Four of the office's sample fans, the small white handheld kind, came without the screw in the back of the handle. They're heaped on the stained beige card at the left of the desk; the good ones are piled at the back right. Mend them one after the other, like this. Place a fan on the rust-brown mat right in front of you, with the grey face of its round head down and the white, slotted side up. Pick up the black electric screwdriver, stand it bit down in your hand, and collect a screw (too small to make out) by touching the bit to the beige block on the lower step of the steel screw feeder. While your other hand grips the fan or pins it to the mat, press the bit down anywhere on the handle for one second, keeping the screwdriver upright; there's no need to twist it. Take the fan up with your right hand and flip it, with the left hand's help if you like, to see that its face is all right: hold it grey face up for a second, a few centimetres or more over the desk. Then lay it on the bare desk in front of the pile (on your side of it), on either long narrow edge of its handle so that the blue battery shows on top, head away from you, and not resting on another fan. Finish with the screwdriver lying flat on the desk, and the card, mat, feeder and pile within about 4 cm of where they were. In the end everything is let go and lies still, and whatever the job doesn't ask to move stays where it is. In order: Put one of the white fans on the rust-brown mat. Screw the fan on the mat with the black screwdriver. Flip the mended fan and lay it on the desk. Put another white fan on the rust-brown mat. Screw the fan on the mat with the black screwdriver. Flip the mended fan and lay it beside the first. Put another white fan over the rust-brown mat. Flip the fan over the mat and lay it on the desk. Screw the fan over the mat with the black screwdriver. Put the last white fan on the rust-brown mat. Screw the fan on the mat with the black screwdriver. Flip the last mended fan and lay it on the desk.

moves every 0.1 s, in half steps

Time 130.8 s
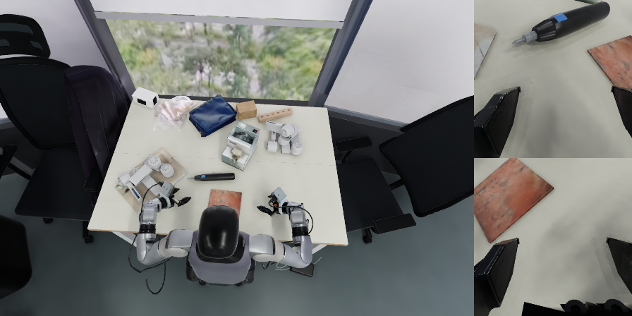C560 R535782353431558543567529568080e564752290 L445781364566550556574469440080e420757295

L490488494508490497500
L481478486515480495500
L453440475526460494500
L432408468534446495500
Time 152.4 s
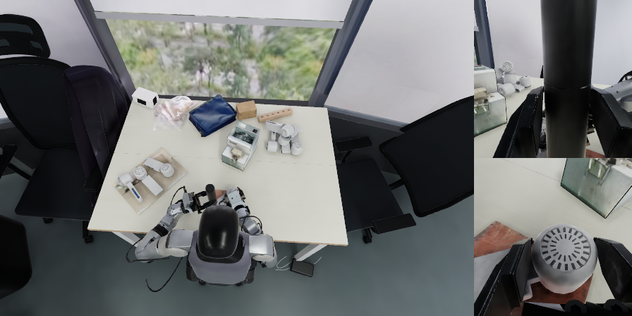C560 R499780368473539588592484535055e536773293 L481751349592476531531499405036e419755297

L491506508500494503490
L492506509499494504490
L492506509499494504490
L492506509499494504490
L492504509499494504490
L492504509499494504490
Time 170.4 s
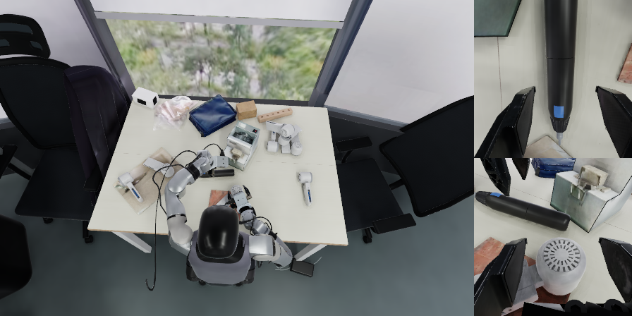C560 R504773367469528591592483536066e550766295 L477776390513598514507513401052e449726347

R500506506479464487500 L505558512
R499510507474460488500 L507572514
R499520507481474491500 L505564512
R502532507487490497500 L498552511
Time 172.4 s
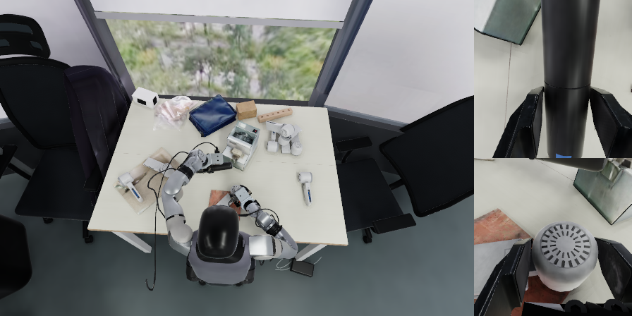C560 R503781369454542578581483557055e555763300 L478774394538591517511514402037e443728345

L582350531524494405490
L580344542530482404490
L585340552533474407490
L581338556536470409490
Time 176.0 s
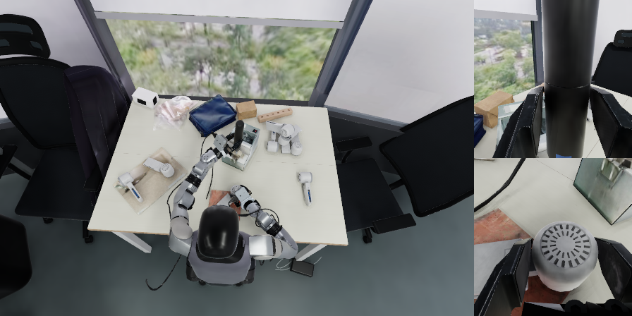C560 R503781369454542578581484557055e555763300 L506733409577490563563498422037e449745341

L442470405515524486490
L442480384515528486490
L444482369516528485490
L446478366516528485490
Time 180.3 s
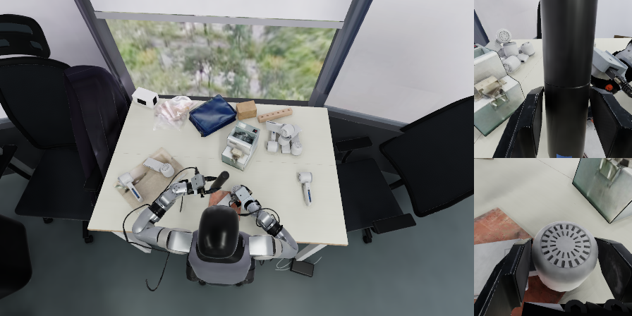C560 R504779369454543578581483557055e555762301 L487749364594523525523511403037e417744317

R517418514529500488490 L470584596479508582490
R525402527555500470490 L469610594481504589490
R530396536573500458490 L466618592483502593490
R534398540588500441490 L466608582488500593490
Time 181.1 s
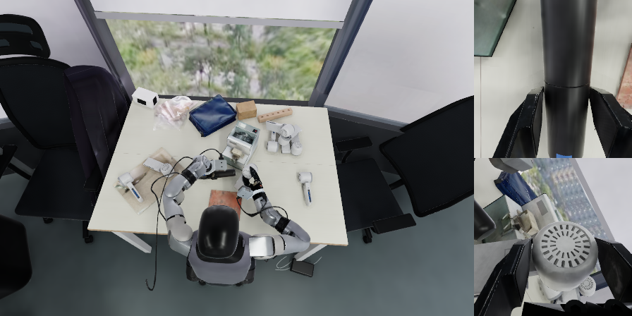C560 R517753380465494593541409510055e564749305 L480784388528595511507509401037e445734345

R537460519579502415490 L483522532505496534490
R536472513576512412490 L492512522507498517490
R538478511573520412490 L500502518509502505490
R539482507571528411490 L505492515508502499490
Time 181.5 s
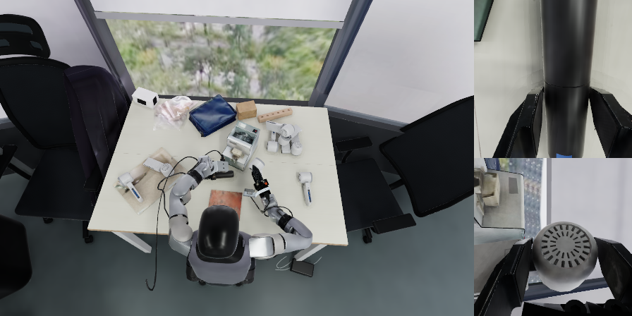C560 R523749383462475589490405469055e565746307 L478789390516598512508511401037e451735346

R540482506574532411490 L508488512505504497490
R538480501574530411490 L511484512505504497490
R538478499574528408490 L511482512505504497490
R535472496570524410490 L511482512504504498490
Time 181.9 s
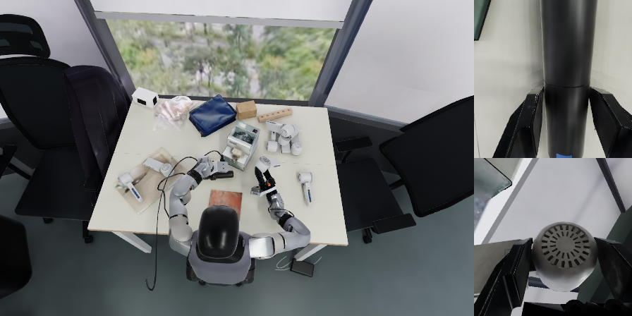C560 R530748383459461582441443443055e564747309 L478790390517598512507511401037e451736346

R529468494566520414490 L511482512504502498490
R523466491557512428490 L508482509
R522468493548508438490 L505486507
R517474496532506459490 L505492504
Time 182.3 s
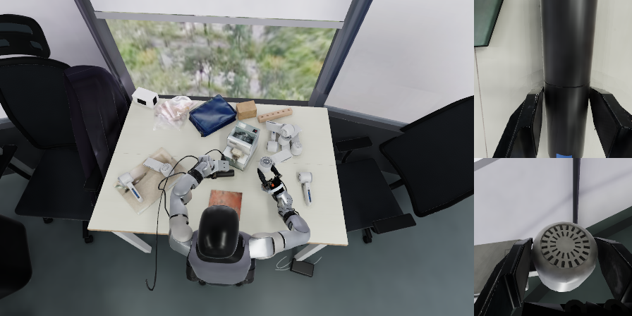C560 R533744382447457573423489437055e564746310 L479788391517598513506512401037e452735346

R511478499521504476490 L502494504
R508482499512502489490 L502498501
R507484501508502494490
R507484501508504497490
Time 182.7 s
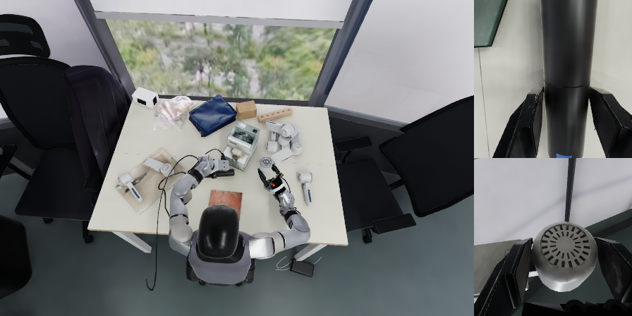C560 R533744382444458571423496437055e564746311 L479788391517598513507512401037e452735346

R507484501508504497490
R507484501508502497490
R506488502
R506490502
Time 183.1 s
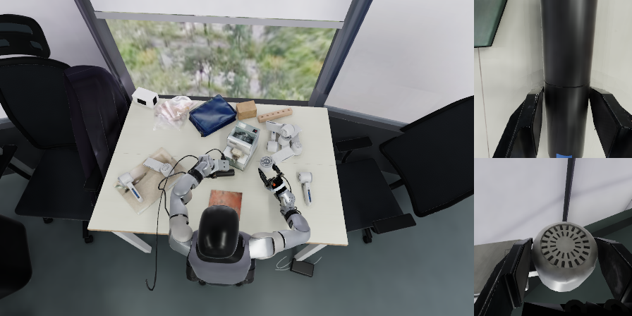C560 R534742382444456570422499437055e564746311 L479788391517598513507512401037e452735346

R504494501
hold
hold
hold
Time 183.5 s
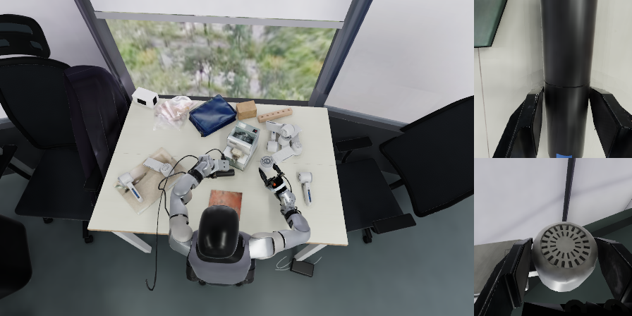C560 R534742382444456570422500437055e564746311 L479788391517598513507512401037e452735346

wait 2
L500504500
L500508500
L500512500
L497516500
L496514499500500500520
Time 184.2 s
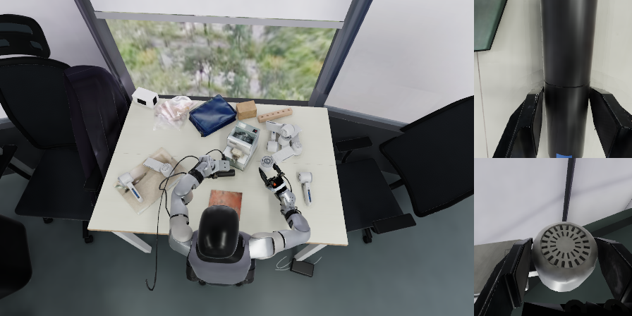C560 R534742382444456570422500437055e564746311 L480789392518597514507513401038e452735346

L496510499500500500520
L494500498500500500517
L490494494
R503504503492504503490 L481470489498496499500
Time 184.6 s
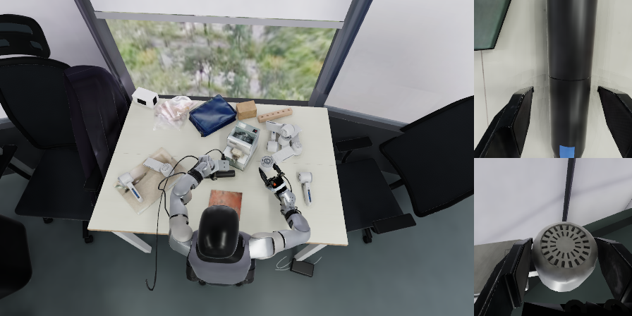C560 R534742382444456570422500438055e564745311 L479787392518597515506514401055e450735345

R509506505486508507490 L475450486498492496500
R522520514463520518490 L453448484506474481500
R534536519443530530490 L439460479512458468500
R543544527425540538490 L414472474520440462500
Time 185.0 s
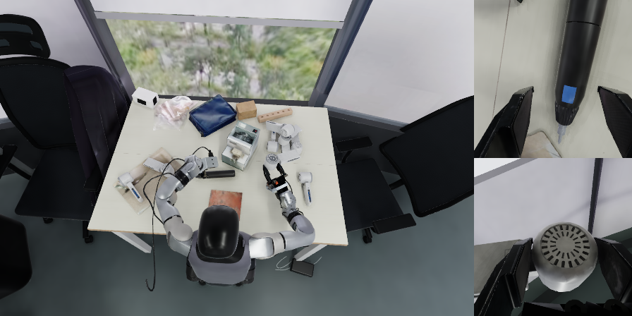C560 R541744385461468586414478453055e567740308 L466779391523594527528520406055e435734340

R542550531417544542490 L411476471525432458500
R541558532411546539490 L407478467531426461490
R536560531408546537490 L405476466536424465490
R539562528409550532490 L401474465538422472494
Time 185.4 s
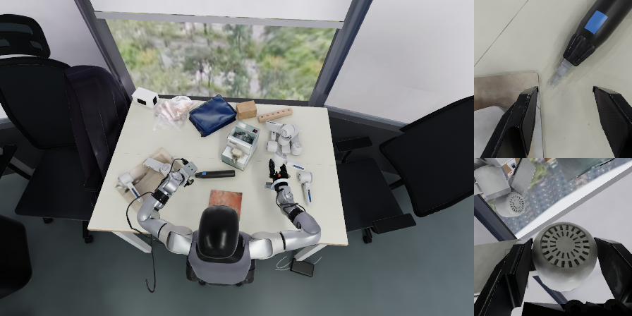C560 R550751392493512599416446501055e569731308 L447780383521583552571524434047e420743323

R540568524409552529490 L394472464541420477500
R542576515411558526490 L388474459544418480500e501580382
R549580508412562522490 L383478449544416483500e525582382
R556582496419570517490 L372476443545412488500
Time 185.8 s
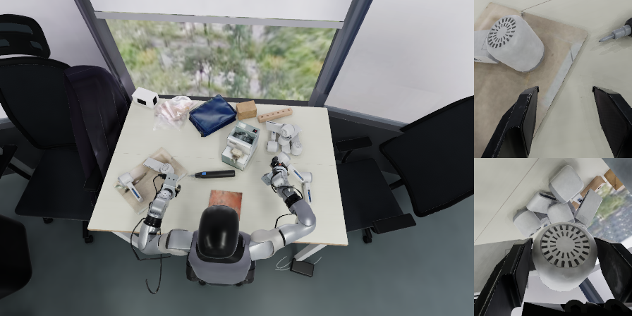C560 R556763396519560577436448556055e565730318 L429779375499566575597520483046e421757302

R564584487424576514490 L362476436542410494500
R563582475436578510490 L373476433539416494500
R563574470447576510490 L380478428536418494500
R556562469462566507490 L397478432531428495500
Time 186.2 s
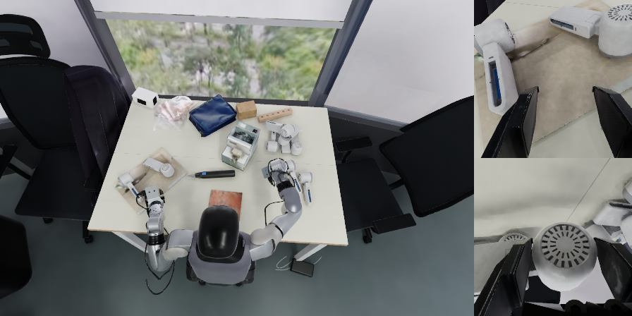C560 R564776393539585537474472592055e554733331 L408776364462549578592509539046e431766289

R547550470472556505490 L410480433524436494500
R535536475480540501490 L435484447515454497500
R527524481487530500490 L457490458510468498500
R518512489491514498490 L481496476504486498500
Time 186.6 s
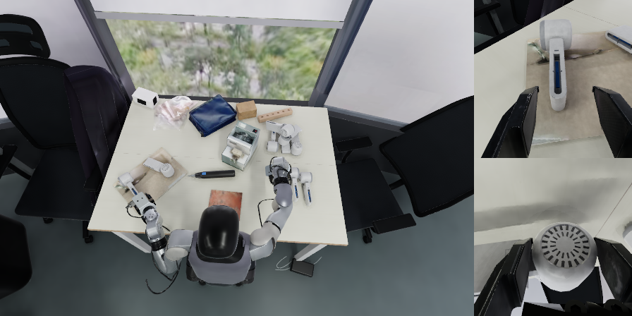C560 R570782389543589517499481598055e547735336 L396774356441542569577501564046e437769288

R510504495495504496490 L495502485
L504504493
R499498502498496496490 L507506495
R499498502498496496490 L508506494
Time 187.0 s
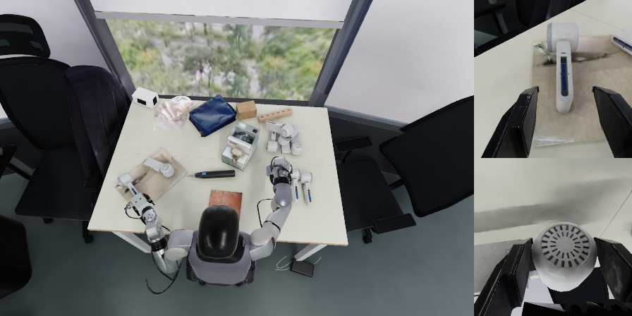C560 R571783388543589516501482598055e546735336 L395773355440542568575500566046e438769287

R499498502498496496490 L508508494
L507506495
L506504500
L504502501
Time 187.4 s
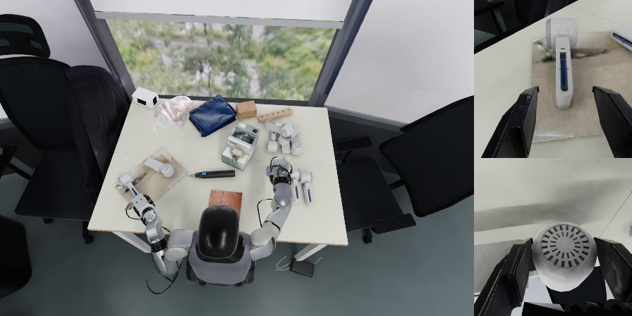C560 R571783388544589516499483598055e546735336 L396774355441543568576501565046e438768286

hold
hold
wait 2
R498506499 L492512509
R498514499 L484524518502500501500
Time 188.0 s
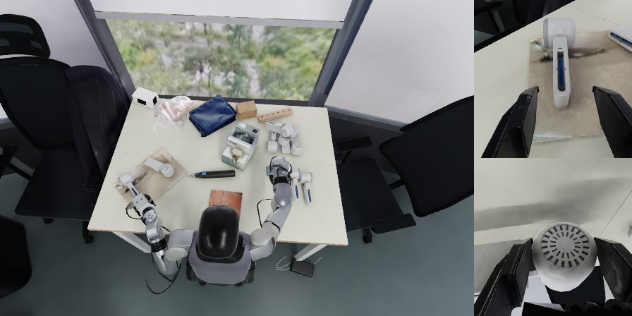C560 R570783388544588516499483598055e546735336 L396775356442543569577500564046e437768287

R500524497 L471544528502498501500
R502536494497504500490 L461554535503498503500
R507532492 L463550534
R508526494 L468542528
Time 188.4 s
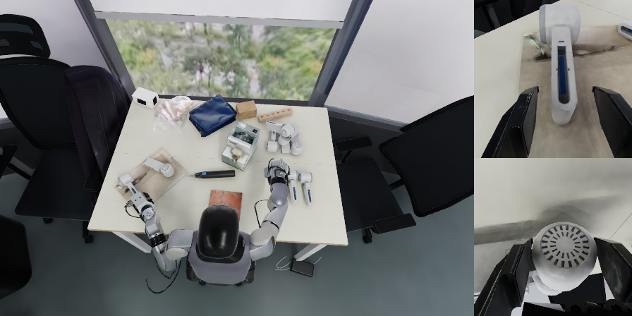C560 R569788388544589515499484599055e543736337 L391783362442542570577498564046e436769290

R511512496 L479526519
R507506498 L485516511
R507500498501500498514 L490506505
R504498498501500498512 L495500503
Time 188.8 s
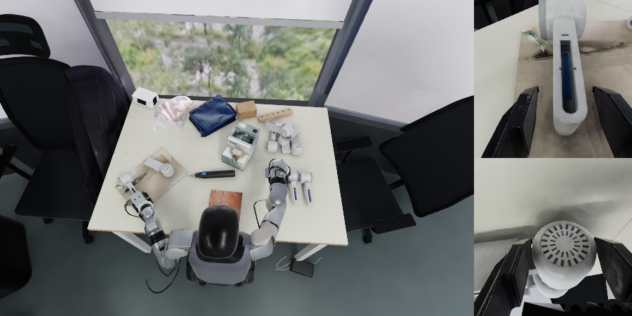C560 R570788389544588516499483598060e542737338 L389787363442543570576499564046e436769292

R493488496500500500510 L496496502
R485484490 L497496503
R475470489500500503500 L497496503500500503460
R462462489503498508500 L497496503500500503460
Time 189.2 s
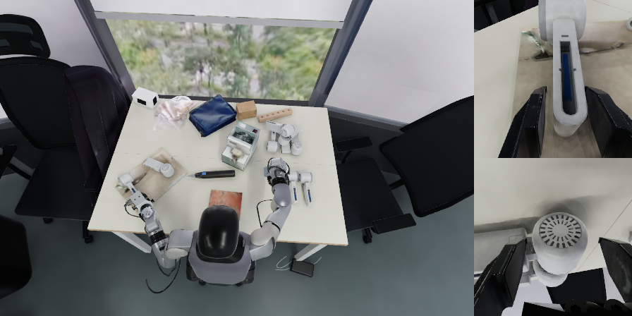C560 R568783388544588516499482598065e548735335 L389787364442542570577499564026e436769292

R460464492512490529506 L496498502500500503468
R456472493521486550506 L497500500500500503480
R447474494529482570500 L500492500502500501480
R433470501537480582500 L500486500500498500480
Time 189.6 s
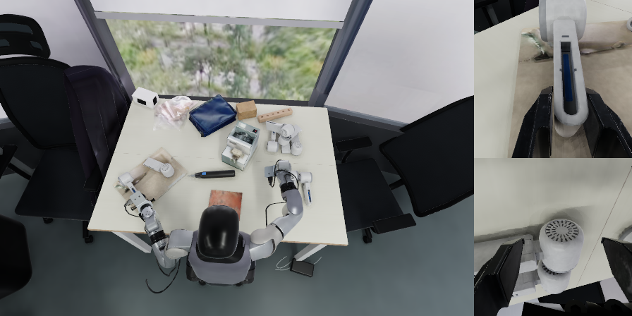C560 R563779385517594528500471596070e558734327 L389787364442542570577500564020e436769292

R418462500544484590500 L508462497501502498490
R408452503545488595500 L512440492
R394442501545494595500 L545422497515522486490
R387436500545500595500 L574422497521538476490
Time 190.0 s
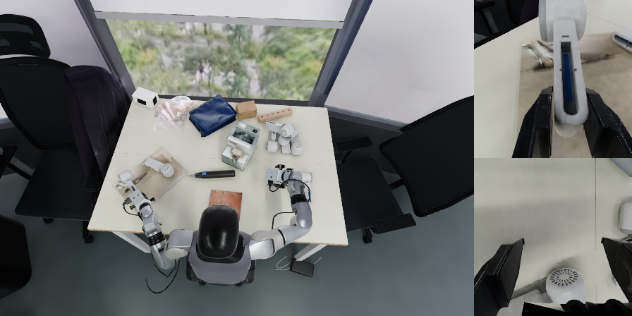C560 R548776384467581548517455588070e564738316 L393777362447542574580496559020e434768290

R376430494545508595500 L612430504530560462490
R373424491544514593500 L637434510534574455490
R364418489542520592500 L654448511530582450490
R366416487541524591500 L661458512526584446490
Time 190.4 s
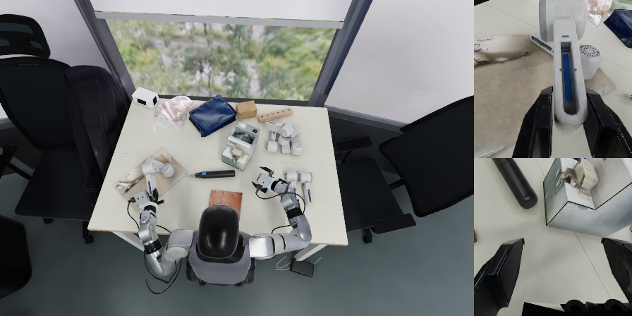C560 R524768382439540568552455573070e563749307 L415768364494536593592467519020e433766285

R370418483537528585500 L664472512520584446490
R377424481533530581500 L665484511514582444490
R394434479525528572500 L668496510510582443490
R409448477520524562500 L665500511508580441490
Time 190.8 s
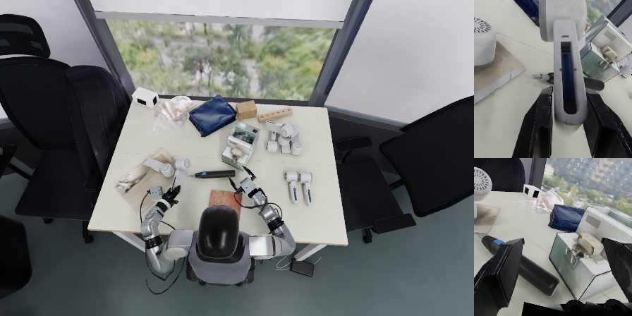C560 R501756380444496583581477554070e552764304 L443766367549521585575440472020e432766289

R438462480513518543500 L658504507506578441490
R458472482509512529500 L646508505503572447490
R482486487505506515500 L625512502499562455490
R494492489503502508500 L609510499501552459490
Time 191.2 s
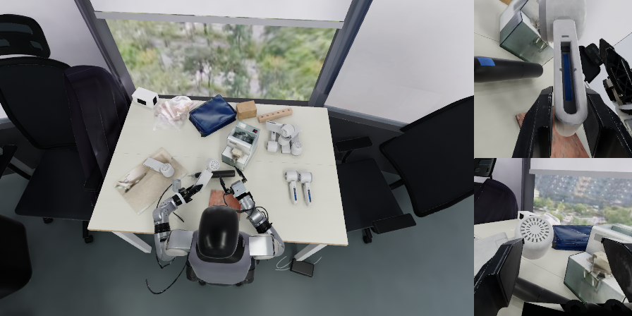C560 R494752379451483586587487547070e543769304 L468767369582499557537424446020e434768300

R502500491 L575506499499536470490
R502500491 L548502496500522479490
R502500491 L524496497500512487490
R501500493 L513492498502506491490
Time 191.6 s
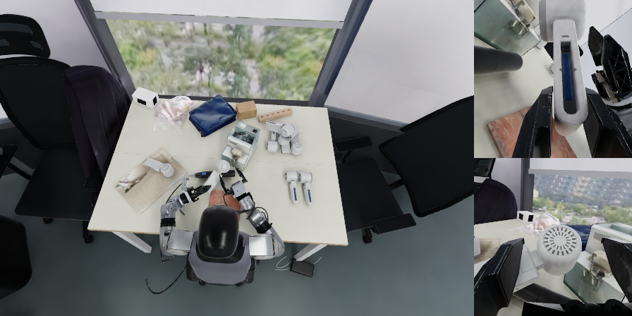C560 R494752379452483586588487547070e543769303 L475769369588492546522420444020e436769305

R500496494 L507488501502502494490
R501496496 L504488501502502494490
R500498497 L504488501502502494490
L506488500502502494490
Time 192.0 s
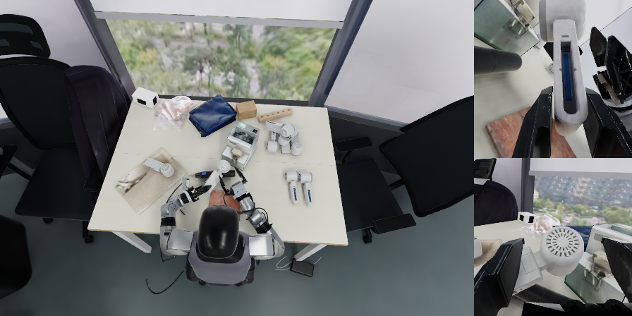C560 R494752378452482586588488547070e543769303 L476769369588492546522420444020e436769305

L504488498502502494490
L503490500
L503490500
L501494498
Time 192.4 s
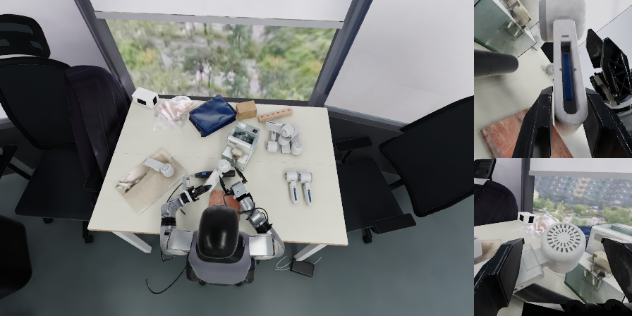C560 R494752378452482586588488547070e543769303 L476768369589490545520421443020e436769305

hold
hold
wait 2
R496500510
R493502520
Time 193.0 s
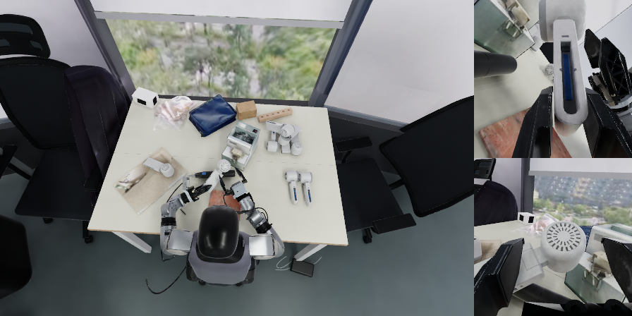C560 R494752378452482586588488547070e543769303 L476768369589489545519421443020e436769305

R486506538
R481508547
R482510542
R485512532
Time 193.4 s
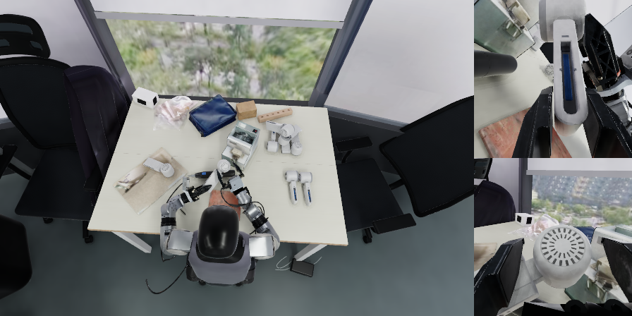C560 R491752385453482586588489546070e539769309 L476768369589489545520420443020e436769305

R491508516
R493502508
R496498502
R496496502
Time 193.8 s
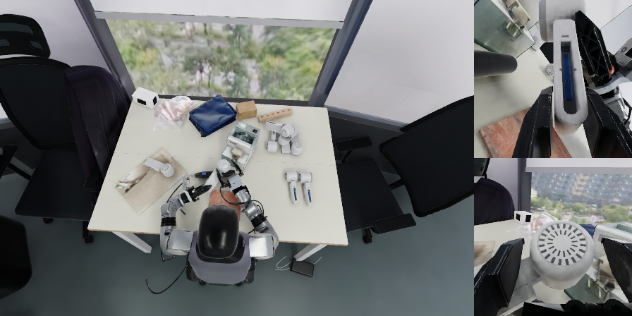C560 R491754388453483587588489546070e538769311 L476768369589489545520420443020e436769305

R496496502503498500460
R496496502503498500460
R497498500500498500460
R499498502500500500460
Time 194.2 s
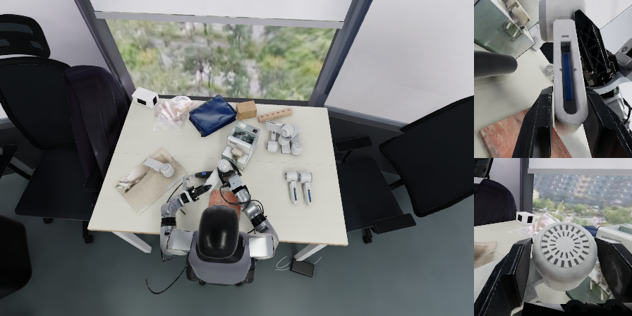C560 R490753387452482586588489547055e538769311 L476768369588489545520421442020e436769305

R499498502500500500460
R500500500500500500460
hold
L500502500500500500526
L500502500500500500526
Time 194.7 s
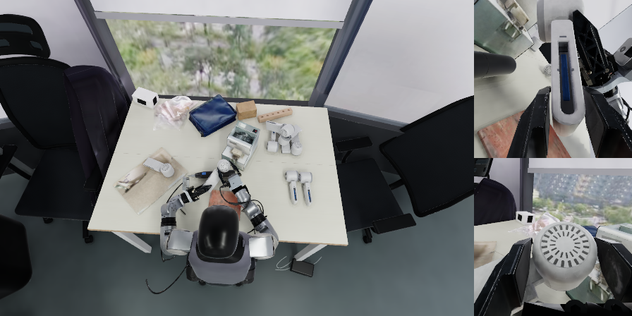C560 R490754388452483586588488547055e538769311 L476767369589488545519421442033e436769305

L491504498499500502521
L482506493
L459510480500500506500
L438510473502500507500
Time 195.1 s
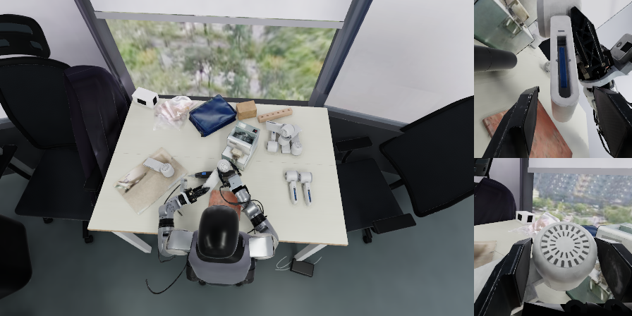C560 R490754388452483586588488547055e538769311 L472768366589489544519421442045e434767304

L435510478510508525500
L440512487517514541500
R508514488490500496490 L451514511526524565500
R515530476478502495490 L461510530530532576500
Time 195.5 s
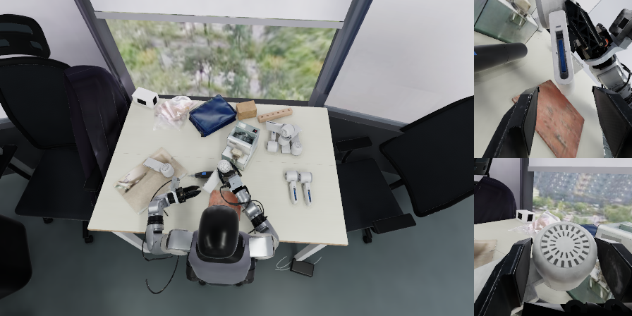C560 R490754387452484586587488547055e538769311 L464768364594504535528432432045e425762305

R529560448456508486490 L471510552530536581500
R536582428440514477490 L476514564529536583500
R535590417440520469490 L491518572527534584500
R529586414443522464490 L497524574525532588500
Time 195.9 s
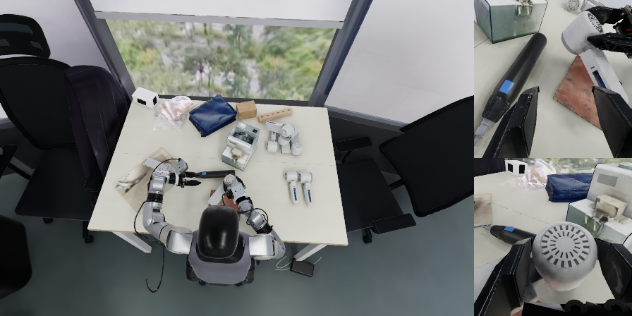C560 R497769375461521590591491541055e544769301 L464766376587547514532469410045e424748325

R519566435460518470490 L509530566522530591500
R512548452471512478490 L514536560522526593500
R505526476486506488490 L523538546521524589506
R502516486492502493490 L524536542521520586506
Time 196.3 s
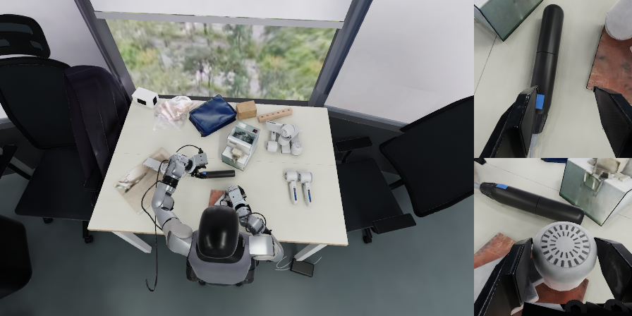C560 R499775368471538588592485536055e542770299 L471770385556583507520496402049e433738339

R499510492 L521532534519516579500e564458545
R500508494 L518526531518512571500e566460536
R498506496 L509522523514506557500
R498506496 L504516522513504546500
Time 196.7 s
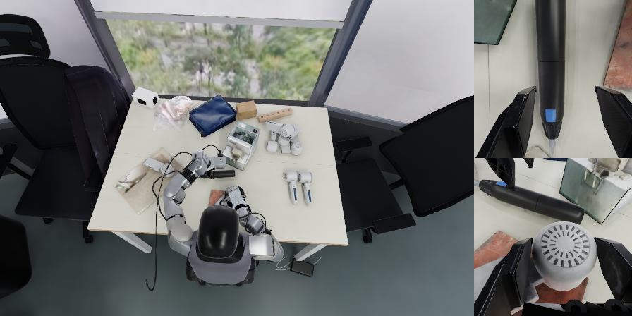C560 R499776367472538588592485536055e542770299 L478775387525596508507507400051e444733345

R498506496 L493502523512498529500
R500504497 L489492522511496515500
L486488519509494505500
L490486518509496502500
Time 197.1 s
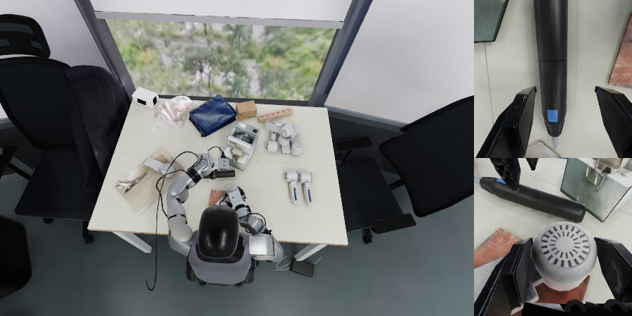C560 R499777367472539587592485536055e542770298 L478777387514598510505509401051e448732346

L491484519509496502500
L491484519509496502500
L493488515507498501500
L498492509
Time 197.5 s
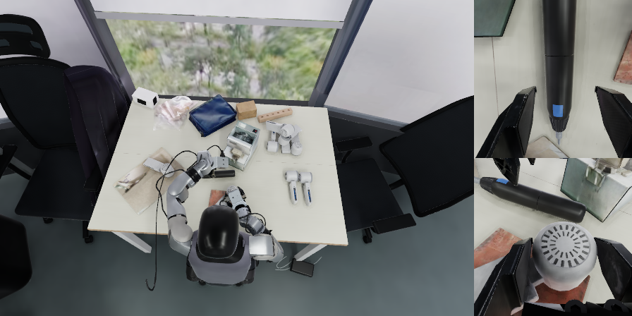C560 R499777367472539587592485536055e542770298 L477776389513598512507512401051e448732346

L500494506
L500496503
hold
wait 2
R501504498 L503516503
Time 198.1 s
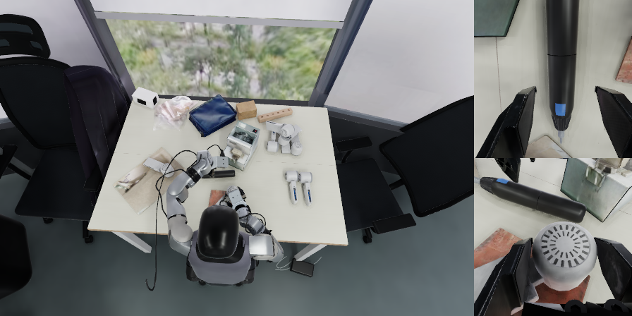C560 R499777367472539587592485536055e542770298 L477776389513598514506513401051e448732346

R500510497 L506532505
R500518497 L506558508
R501524498 L508572509
R502520501 L506566508
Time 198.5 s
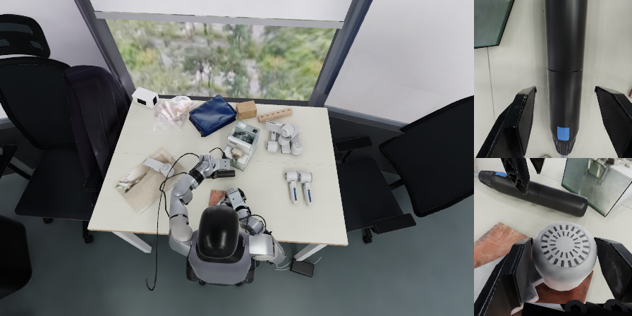C560 R500779366472540587592486536055e543770296 L479784391514598514506513401051e452736346

R499512502 L502554507
R499506502 L497538503
L497526500
L497516497
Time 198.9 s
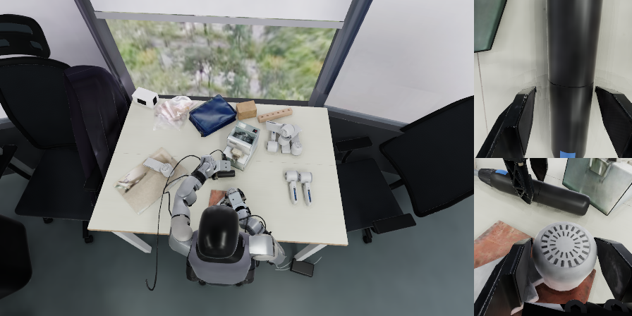C560 R499780366472539587592486536055e543770296 L480789392514598515507514401051e455738345

L498512496
L498510493
L498510493
L500508494499498502460
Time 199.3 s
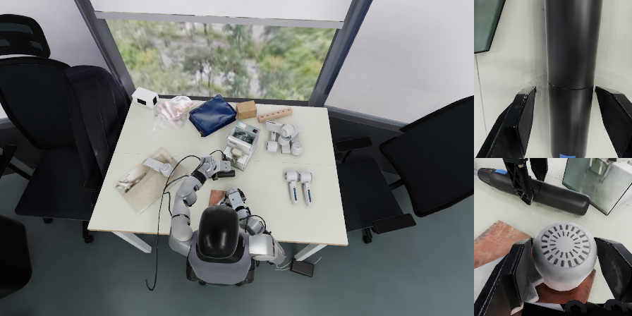C560 R499781366472539588592486536055e543770296 L480790392514598514507513401044e455738345

L497508495499498502460
L498504496499498502463
L500502497499500502464
L500482497498500499464
